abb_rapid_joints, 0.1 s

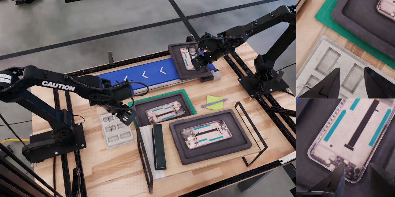R joints -22 78 39 -27 24 43, 175 -228 92, 52 17 -84, 32 -95 1, 22. L joints -6 69 38 -40 -15 -36, 12 215 95, 21 -34 -91, -86 -52 -1, 23. Camera -526 279 894, 57 -19 -80, -32 -95 0
T_ROB_R: MoveAbsJ [-22.2,77.8,38.8,-27.4,24.2,43.2], vmax, fine, tool0;
T_ROB_R: g_MoveTo 22.2;
T_ROB_L: MoveAbsJ [-6.0,69.2,37.9,-39.6,-14.7,-35.6], vmax, fine, tool0;
T_ROB_L: g_MoveTo 22.6;

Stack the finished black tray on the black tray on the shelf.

T_ROB_R: MoveAbsJ [-31.9,82.2,44.0,-32.6,29.0,53.9], vmax, fine, tool0;
T_ROB_R: g_MoveTo 23.5;
T_ROB_L: g_MoveTo 23.7;
